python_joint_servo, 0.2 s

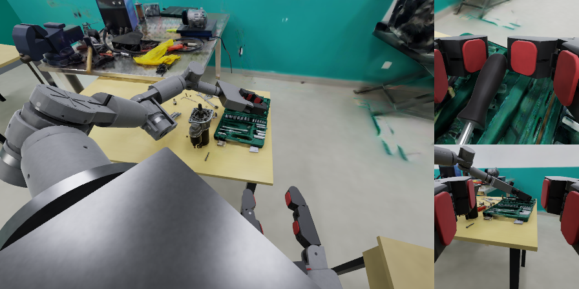R joints 102 -72 -11 108 -86 -51 -86, 380 113 206, 66 75 3, 75 -66 -1, 106. L joints -129 -63 103 -46 -85 43 68, 894 463 48, 78 -44 -45, -51 -86 -4, 2. Torso joints 461. Base. Head 46 48. Camera 118 44 675, 47 48 -75, 71 -70 0
right.servo_j([1.784, -1.250, -0.188, 1.889, -1.492, -0.892, -1.493])
right.gripper.move(0.106)
left.servo_j([-2.257, -1.098, 1.801, -0.800, -1.492, 0.752, 1.179])
left.gripper.move(0.002)
torso.move(0.461)
base.move(0.000, 0.000, 0.000)
head.move(0.799, 0.843)

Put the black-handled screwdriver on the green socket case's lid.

right.gripper.move(0.105)
left.servo_j([-2.226, -1.071, 1.808, -0.873, -1.482, 0.753, 1.121])
left.gripper.move(0.048)
